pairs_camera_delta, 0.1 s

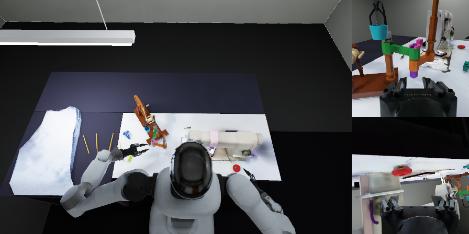R 431 372 1336, -49 -61 62, -87 34 -35, 76. L -204 214 1406, 87 -19 45, 40 80 -45, 37. Camera 1427, 0 -50 -87

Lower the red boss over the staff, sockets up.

R: position x=+21 y=+13 z=+28 rotation rx=+2.6 ry=+4.5 rz=-2.9 grip=+1 | L: position x=+0 y=+0 z=+0 grip=+1
